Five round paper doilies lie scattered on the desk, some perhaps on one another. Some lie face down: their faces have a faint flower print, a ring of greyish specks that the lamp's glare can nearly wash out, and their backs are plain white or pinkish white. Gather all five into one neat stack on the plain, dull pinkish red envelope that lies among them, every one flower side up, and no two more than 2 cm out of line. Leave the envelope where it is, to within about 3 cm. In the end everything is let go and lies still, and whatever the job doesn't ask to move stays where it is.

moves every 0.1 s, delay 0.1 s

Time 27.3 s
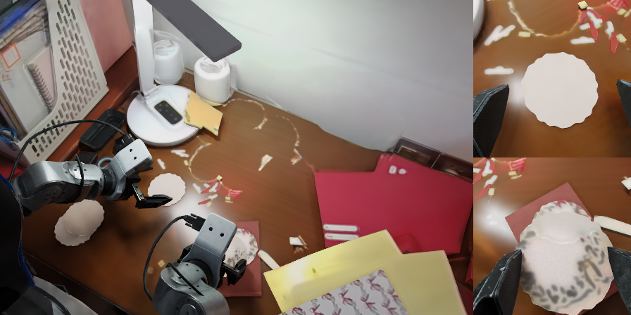C554 R502678329534570563588500452065e492659261 L467685366565566538551499414081e401650321

R512525518 L500525501
R508520510 L499519500
R505513506 L499514499
R502506504 L498509498
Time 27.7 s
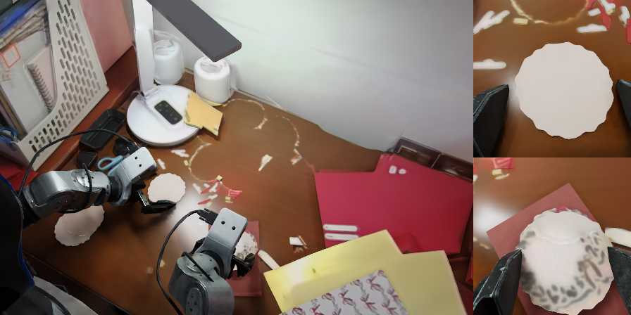C554 R505686334534572561587500451065e495659264 L467691367565565539551500414081e403652320

R502502502 L497509496
R502500501500501500519 L496509495498501502472
R502499501500501500519 L496509496499501502472
R502496501500501500513 L496509495498501503484
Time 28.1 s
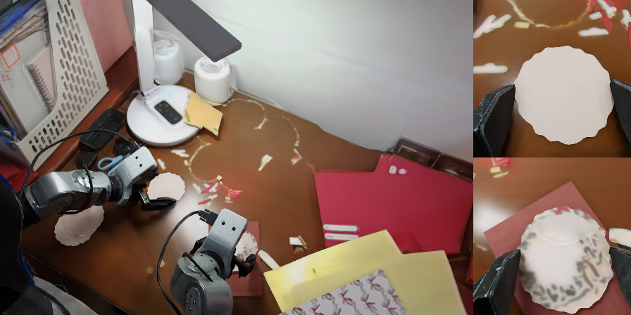C554 R505687335534571561587500451075e495659264 L468691368566564540551500414068e403652320

R502492501 L496509495498500503488
R501484506501499504500 L497498495498500500488
R499476512503498508500 L499486494499500496488
R497477518506495520500 L503478494499501482490
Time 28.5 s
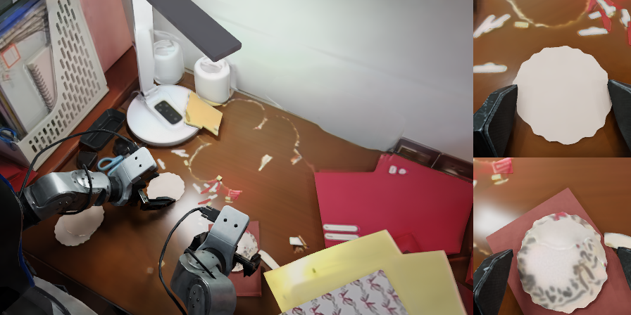C554 R505684336533572561587502451081e496658266 L467690367566564539551500414066e402653319

R495480520508493531500 L509472496501500468490
R493483521509492539500e514491517 L514461501504500458490
R490482521510491542500e514490516 L515455502506499455490
R487479520510491543500 L513445503507499455490
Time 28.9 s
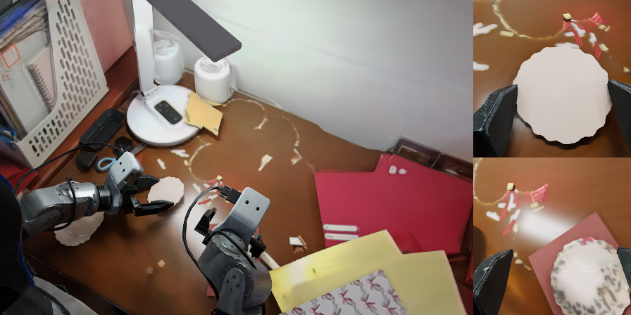C554 R504678343503572569584536459081e500656271 L470686363583541537547481414066e400656312

R485475518510491542500 L512441501506498455490
R481469515511491542500 L509435500505498456490
R478465513511491542500 L508434499504498456490
R476462510512491543500 L505438498504498459490
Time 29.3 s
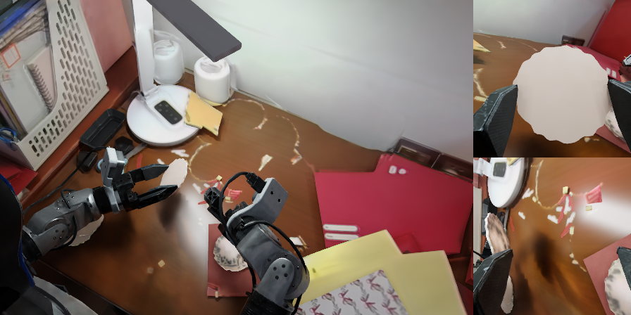C554 R498671349463556574559575472081e504652277 L475668362592494539534463414066e406661306

R476460508512491543500 L504445498504499462490
R477461506512492542500 L502457499504499472490
R478461506512492542500 L501469500504499481490
R481468506512492540500 L500481500503499490490
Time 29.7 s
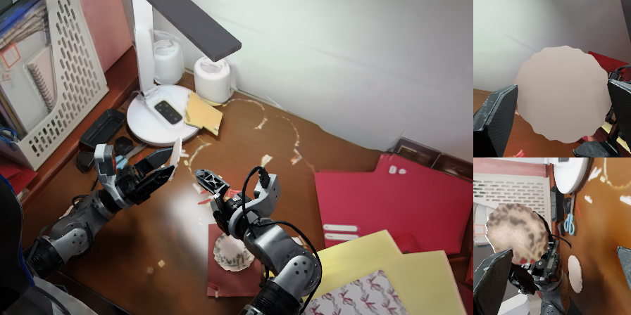C554 R489660351437522574517597486081e505649281 L478653361583459539519454413066e414663303

R484472506511492537500 L500487500503499494490
R490486504507494526500 L500491500502499496490
R494493503503496517500 L500491499502499497490
R498496502502498509500 L500491499502500497490
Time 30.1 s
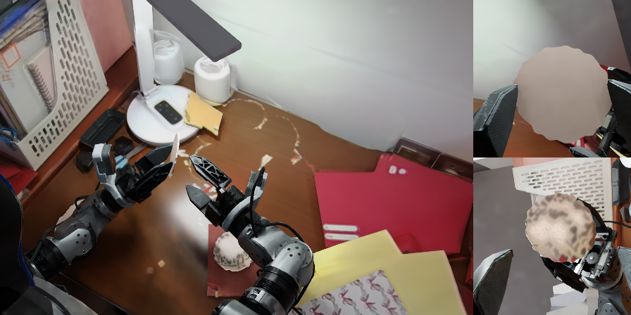C554 R483653353429487569479598496081e506645286 L478651361580455540517454413066e415663303

R500496502502499504500 L500491499502500497490
R502495502 L500493499
R502493502 L501495499
R502493502 L501496499
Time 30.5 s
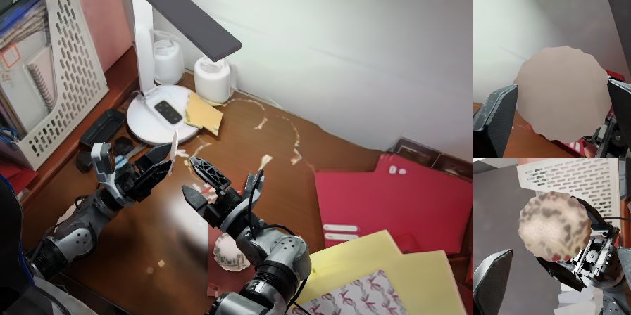C554 R483654353429484568474597496081e507643288 L478650361579453539517454413066e415663303

R502492502
R502493502
R501494502
R501497501
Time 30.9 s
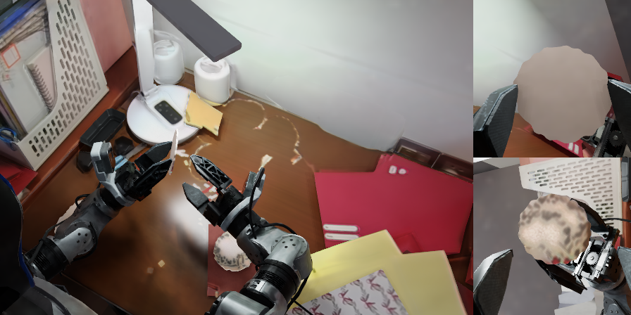C554 R483652354429483568474597497081e507643288 L478649361579452539516455412066e415663303

hold
hold
hold
hold
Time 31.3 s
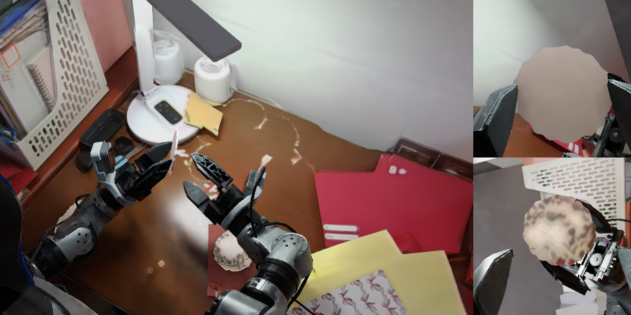C554 R483652354429482568473596498081e507642289 L478649361579452539516455412066e415663303

R494499506
R489497512
R483495519
R481495522499501499500
R485497517
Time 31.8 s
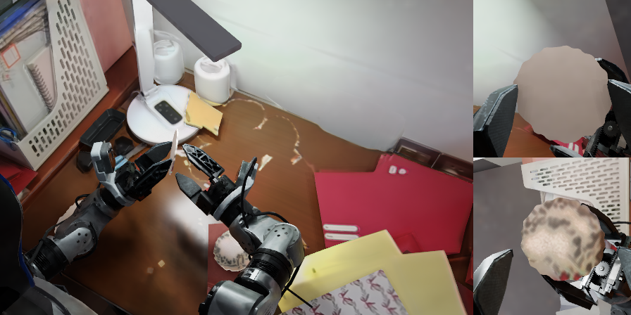C554 R479650358428482567474596498081e505641291 L478649361579453539516455412066e415663303

R490499512
R496498506
R498499503
R499499501500500501473
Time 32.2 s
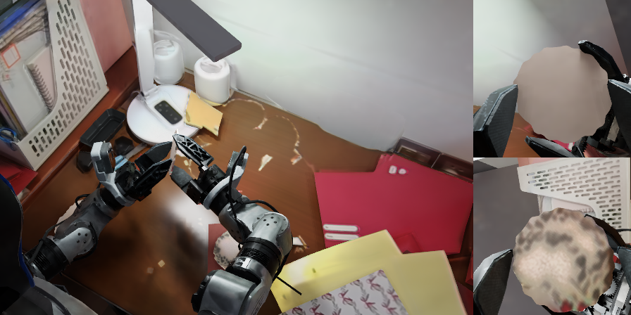C554 R476649362429484568475597497081e503640294 L478649361579453539516455412066e415663303

R500499501500500501473
R499500501500500500484
R499500501500500500489
R499500501500500500489 L500500500501500500516
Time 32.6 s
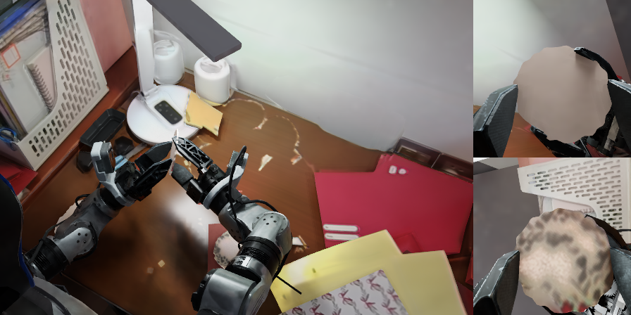C554 R476649362429483568474597497066e503639294 L478649361579453539516455412066e415663303

R499500500500500500489 L500500500500500500516
L500501500500500500512
hold
hold
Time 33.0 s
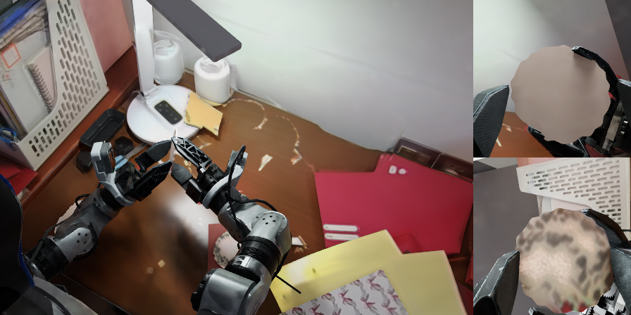C554 R475649362429484568475597497066e503639294 L478649361579453539516455412081e415663303

hold
hold
R507506492500500497490 L492507499499499502500
R515511484499500495490 L485515498498498505500
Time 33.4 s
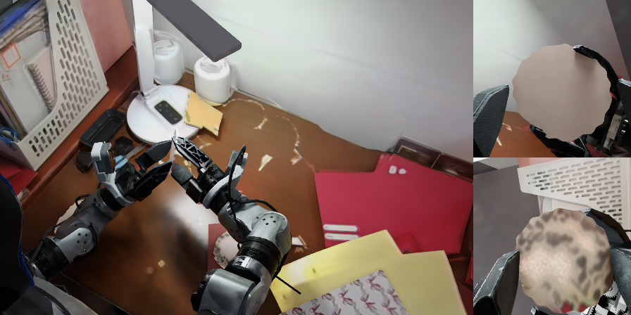C554 R476650362429484569475597497066e503640293 L478650361579453539516454412081e414663303

R523520474498502481490 L482526499494492515500
R527525469497504469490 L484532501491487524500
R528522468498505460490 L484536498489485531500
R527519470497505457490 L482535495488485532500
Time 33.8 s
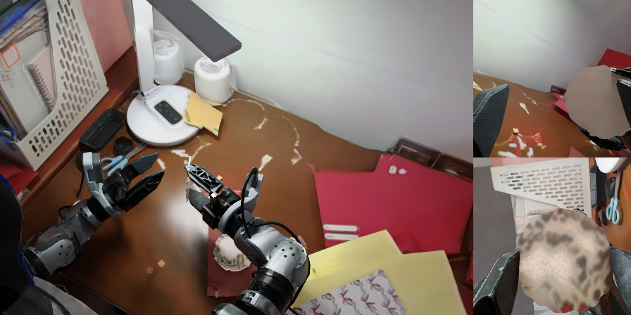C554 R483659353430505571498600491066e505647283 L471660361581473552535451420081e407663298

R524519471496504457490e505512465 L472532491487485532500
R523520471496505457490e506509465 L464529488487485532500
R518518472496505457490 L452524483487484533500
R512516474496504459490 L443520481488484533500
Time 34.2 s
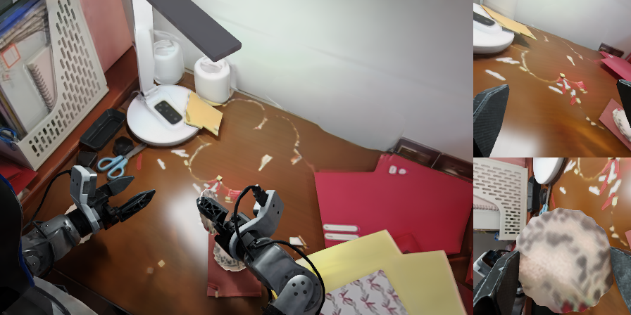C554 R493668341446543572548586485066e506652271 L459673357572515567566459438081e396658290

R512511477496505458490 L439514479488484533500
R511511477495505457490 L438510479487483532500
R510510478495506457490 L446507482488484530500
R509510478494506457490e494504484 L454507486489486528500
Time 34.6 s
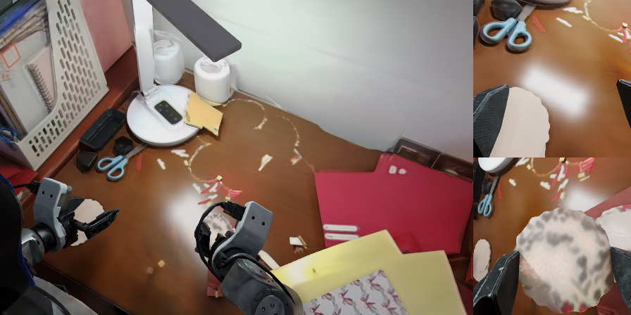C554 R496671333477566571583552479066e504655263 L438679349545550574589481458081e385650283

R510510479494506460490e495503485 L469508491492490521500
R510510479495506463490 L477509494493493515500
R510511481497505475490 L487506497496497508500e495495507
R511510482498504484490 L492504498498499504500e493493506
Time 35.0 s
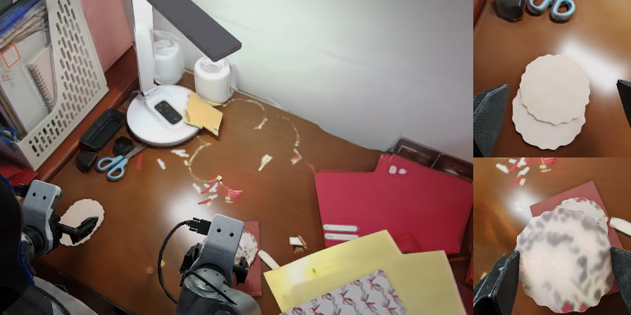C554 R499674326512572568596510473066e502656258 L428680346525564572595498469081e383649284

R509507488499502493490 L495502499
R505503495500501497490e504497491 L496503499
R503502498 L495502499
R502502498 L495502499
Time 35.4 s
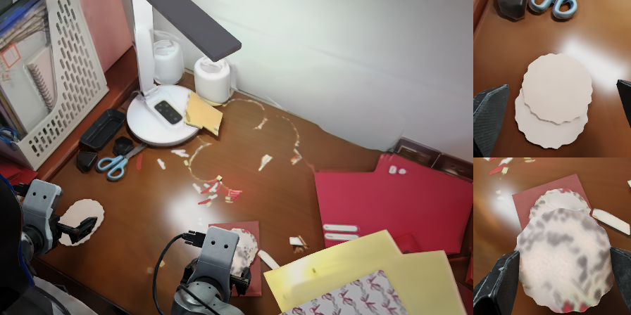C554 R501676322520571567596500471066e501656254 L428680347524565572595499469081e382647285

R502502499 L496502499
R503502498 L497501500
R503502498 L498500500
R502502498
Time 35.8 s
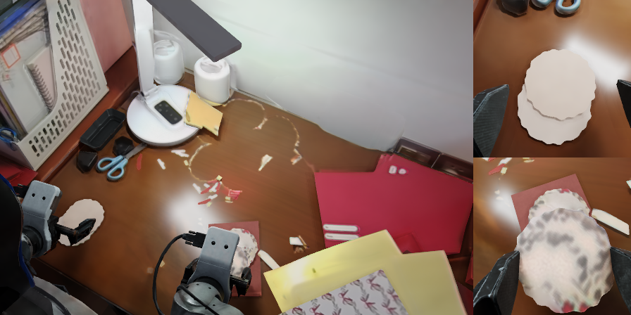C554 R501676322520571567596500471066e502656254 L427681346523566572595500469081e382647285

hold
hold
hold
hold
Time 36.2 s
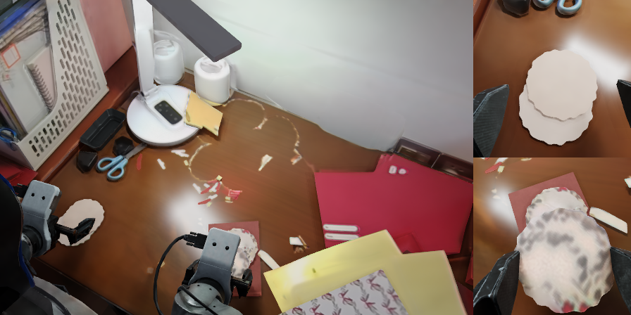C554 R501676322521571567595500470066e502656254 L427681346523566572595500470081e381647285

R502501509500502500490 L501505502500505500500
R505503518500504500490 L501510503500511500500
R509510528500507500490 L501518506500519501500
R512516531499510500490 L501521507501524500500
R511522528499510500490 L501522507501519500500
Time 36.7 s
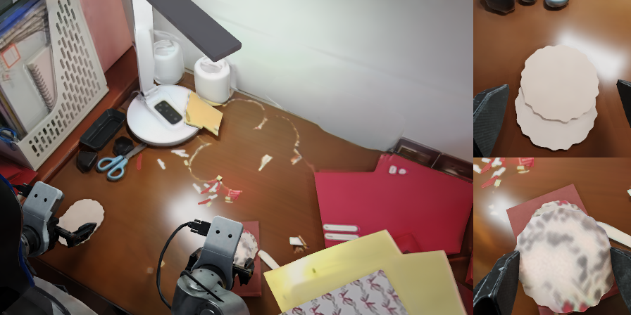C554 R503678329524571566594500465066e501657259 L428685347534566567589500455081e379644287

R510524522499510500490 L500522505501512500500
R507520512500508499490 L500517502500505500500
R504513508501506499490 L500511502
R501506504 L499508500
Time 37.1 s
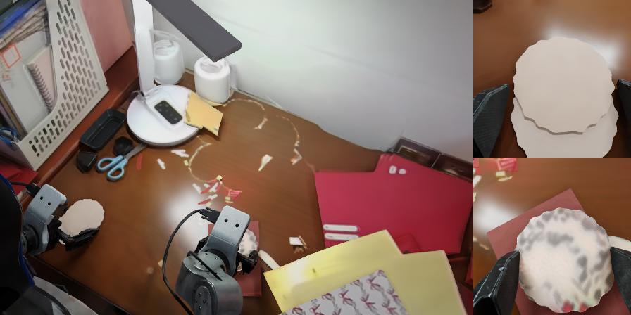C554 R506685335531572562590500456066e499657264 L428690349543565563582500443081e378643289

R500502502 L498508498
R499500502500500500517 L497508497498500502472
R499499502500500500517 L497508496498500502472
R499495502500500500513 L496508496498500502484
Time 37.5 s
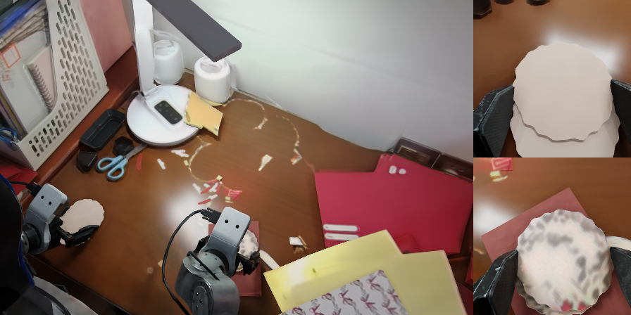C554 R506687335533571562589500454075e498658264 L429690350544563564582500443068e379644289

R499490502 L496507497498500502488
R499482507501498504500 L500496495498501499488
R498477512503498508500 L504485493499502496488
R496477518505495521500 L516477493503506481490
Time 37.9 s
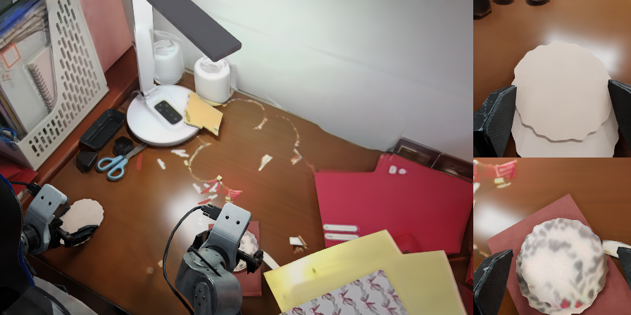C554 R506683337531572563589501454082e499657266 L429690349544564563582500442066e379644288

R493481520507493532500 L529470497509509467490
R491483521509492539500 L538465505513510459490
R489483521509492542500 L543463508514511459490
R486478520510492542500 L553456513513512459490
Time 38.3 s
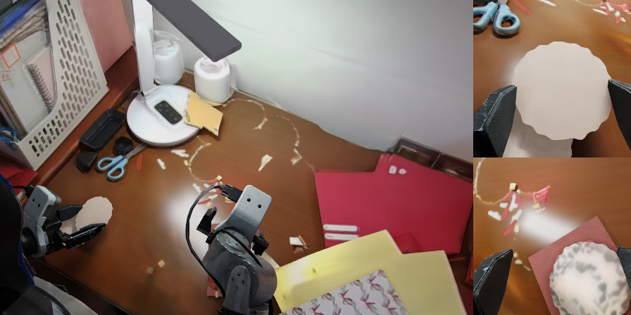C554 R504677343501572569585536462082e503654271 L439682348569539561571476434066e382646284

R484475518510492543500 L557451516512512460490
R479470515510492543500 L559448519510511461490
R478466513510492542500 L557448520509511462490
R476462510511491542500 L552452519508510465490
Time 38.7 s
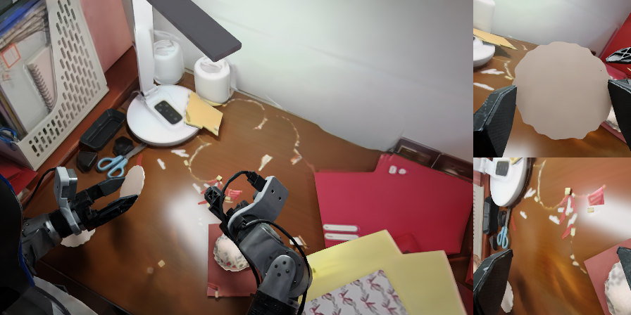C554 R498671349462555574560576474082e507650276 L460665355585492552544459420066e395658292

R476460507511491542500 L547457516508510466490
R476461506511492543500 L533470510506507476490
R476462505511492543500e495494517 L521480506504504484490
R479468505510492540500 L509489501503502492490
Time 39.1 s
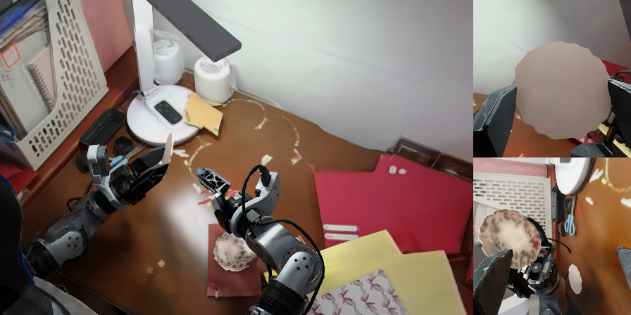C554 R489660352436521574518598487082e508648280 L476652361581458542521454414066e412663302

R484475505509492536500 L506491500502501495490
R491485504506494526500 L503492499502501497490
R493493503504496518500 L503491499502501497490
R497496501502498509500 L503491499502501497490
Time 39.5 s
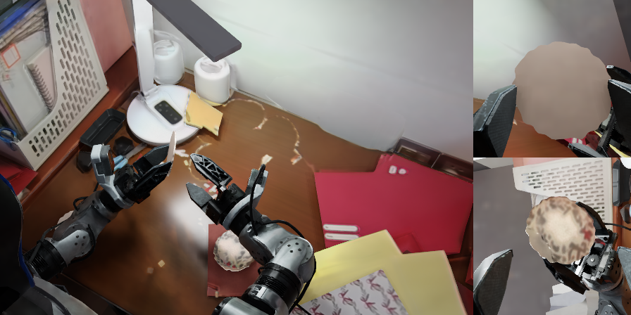C554 R484652354429487569479598496082e507644286 L477651361580456541519454413066e414663303

R499497502501500503500 L503491499502501497490
R500495501 L502494499
R500493502 L502496499
R501491502502500502500 L501498499
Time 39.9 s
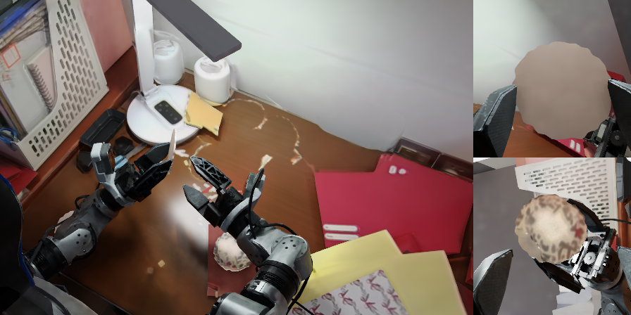C554 R483654354429485569476597495082e507643288 L478650361579453540517455412066e415663304

R500491502502500502500
R501494501
R500496501
hold
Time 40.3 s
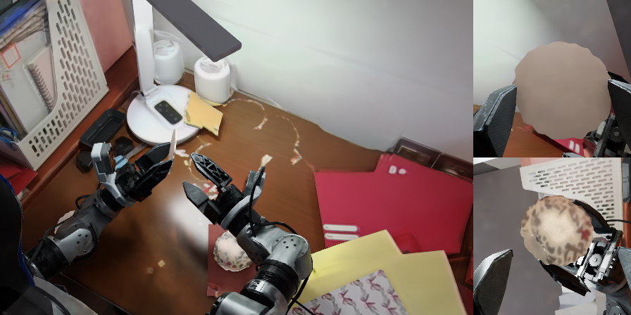C554 R483652354429483569474597497082e507643288 L478649361579453539517455412066e415663304

hold
R494496507
R489494513501499500500
R484493519
R482497521
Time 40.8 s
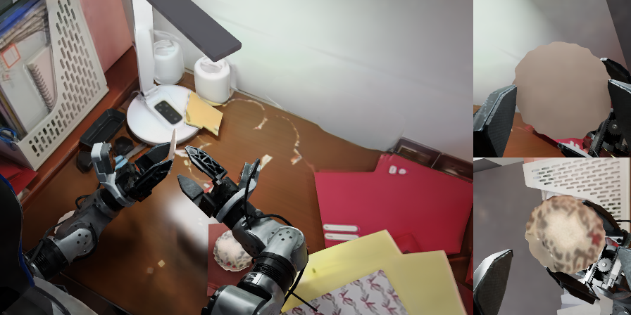C554 R480649357428481567473596498082e506641290 L478649361579453539517455412066e415663304

R485500516
R491502511
R496503505
R498503503e499494505
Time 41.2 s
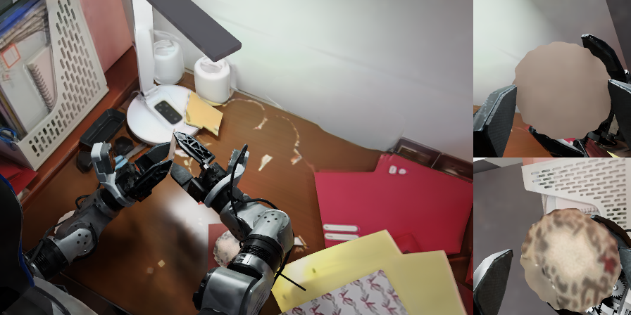C554 R476648362429482568473596498082e504638295 L478649361579453539517455412066e415663304

R499503501500500499473e500495504
R499502500500500499473
R501500500500500500483
R502499501501500500488
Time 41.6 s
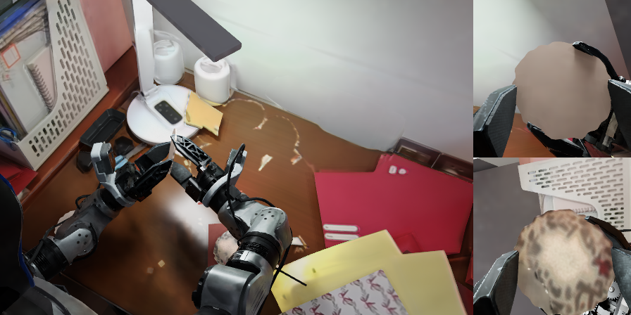C554 R475649363428483567474597497067e504637296 L478649361579452539516455412066e415663304

R502500501500500500488 L500501501500500501516
R501500500500501500488e500501500 L500501501500500501516
Re500503498 L500501501500500501512
Re499501500
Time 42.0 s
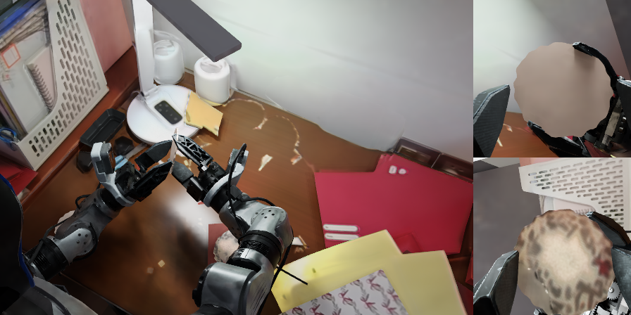C554 R476649363429482568474597498067e504637296 L478649361579453539517455412080e415663304

Re500496503
R500502500
hold
R507506492500500497490 L491505495500499501500
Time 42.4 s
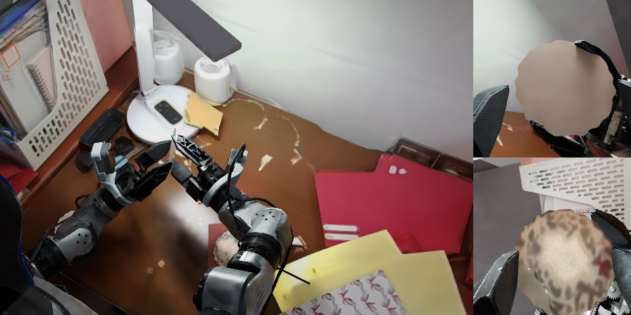C554 R475648363429482568474597498067e504638295 L478649361579453539517455412081e414663303

R515512484499501494490 L482510490499499502500
R522521474496503481490 L471521480495494512500
R523524469495504470490 L465528473492489520500
R525520468496505462490e497530459 L464532468489486528500
